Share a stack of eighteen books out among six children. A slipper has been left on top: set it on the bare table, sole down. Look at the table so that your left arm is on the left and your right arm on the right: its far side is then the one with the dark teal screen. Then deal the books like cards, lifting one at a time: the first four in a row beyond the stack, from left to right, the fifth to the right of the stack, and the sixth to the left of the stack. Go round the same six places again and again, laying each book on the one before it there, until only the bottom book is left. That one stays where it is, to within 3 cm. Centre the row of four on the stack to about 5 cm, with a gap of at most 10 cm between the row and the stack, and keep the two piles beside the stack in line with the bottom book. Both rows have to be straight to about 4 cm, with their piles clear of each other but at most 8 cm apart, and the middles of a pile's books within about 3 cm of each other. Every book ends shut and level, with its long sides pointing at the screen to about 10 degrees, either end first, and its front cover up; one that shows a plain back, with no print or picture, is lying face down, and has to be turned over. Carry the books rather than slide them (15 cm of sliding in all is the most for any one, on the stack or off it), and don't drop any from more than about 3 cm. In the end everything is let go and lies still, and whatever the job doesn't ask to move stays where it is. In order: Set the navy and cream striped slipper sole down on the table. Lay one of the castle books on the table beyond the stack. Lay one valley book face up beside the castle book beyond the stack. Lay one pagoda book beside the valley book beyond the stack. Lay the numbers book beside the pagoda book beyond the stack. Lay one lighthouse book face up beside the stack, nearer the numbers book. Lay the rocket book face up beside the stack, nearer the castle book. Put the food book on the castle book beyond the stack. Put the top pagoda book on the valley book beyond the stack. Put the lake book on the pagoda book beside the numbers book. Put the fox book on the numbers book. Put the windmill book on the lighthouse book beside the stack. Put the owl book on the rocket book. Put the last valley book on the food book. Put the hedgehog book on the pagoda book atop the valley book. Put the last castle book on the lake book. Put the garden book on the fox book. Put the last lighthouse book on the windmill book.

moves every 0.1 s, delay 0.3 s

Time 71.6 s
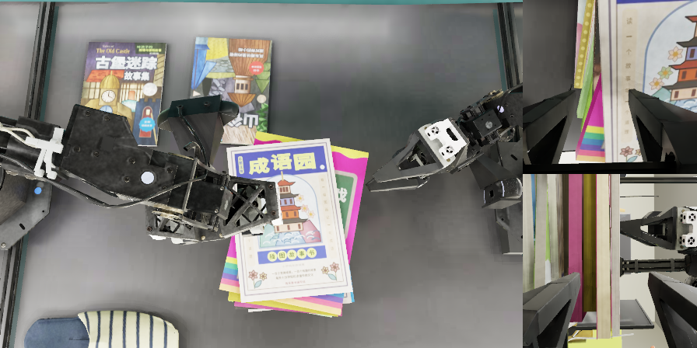C575 R539660290413501450499400500049 L490657275515599500598486511036

L499507501
L499507500
L500507500
L500508500
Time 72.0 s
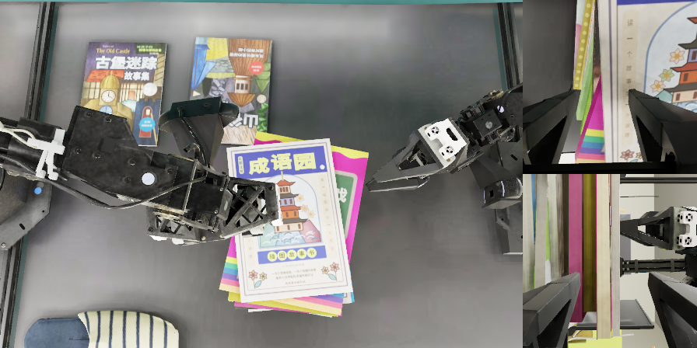C575 R539660290414501450499400500049 L490658275515599499598485511036

L499508500
L499508500
L500500500500500500500
L500500500
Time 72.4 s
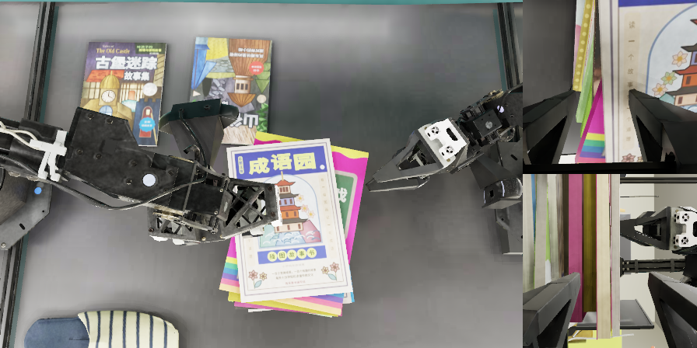C575 R539660290414501450499400500049 L491659275515599499598485511036

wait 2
L508500501
L514500501
L519500502
L520500503
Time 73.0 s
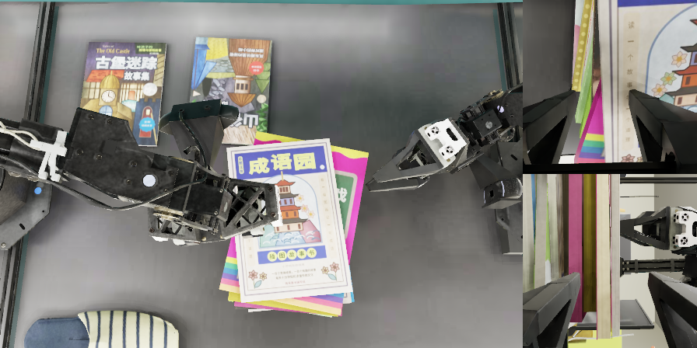C575 R539660290414501450499400500049 L491659275516599499598485512036

L528499505
L534499507
L526499507
L524499507
